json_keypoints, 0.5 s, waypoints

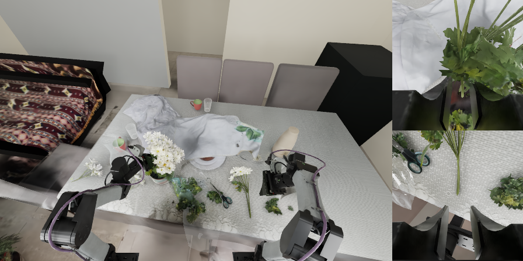R 249 -363 141, 26 35 -90, 9 -94 -34, 31. L 437 177 161, 81 -59 -6, -58 -81 9, 23. Camera -55 -34 893, 68 -1 -73, -1 -100 1
{"right": {"points": [218.0, -405.1, 248.9, 246.7, -339.4, 149.3, 251.1, -386.9, 132.2]}, "left": {"points": [340.6, 247.9, 168.8, 424.6, 159.7, 163.2, 449.9, 194.8, 159.2]}}

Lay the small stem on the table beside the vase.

{"right": {"points": [211.1, -409.7, 275.7, 241.9, -344.7, 176.3, 247.1, -392.5, 159.7]}, "left": {"points": [341.9, 244.3, 164.7, 426.3, 156.6, 156.0, 451.3, 192.1, 151.2]}}
